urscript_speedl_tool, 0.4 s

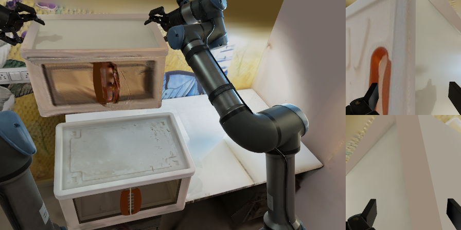R -38 446 1007, -74 60 30, 64 77 4, 88. L -449 445 889, 60 61 52, 59 -77 23, 88. Camera 1043, 7 66 75, 99 -11 0

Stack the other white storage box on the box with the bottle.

speedl(in_tool([-0.049, 0.006, -0.032, 0.00, 0.00, 0.00]), a=5) # right
rq_move(0) # right
speedl(in_tool([-0.055, 0.002, -0.022, 0.00, 0.00, 0.00]), a=5) # left
rq_move(0) # left
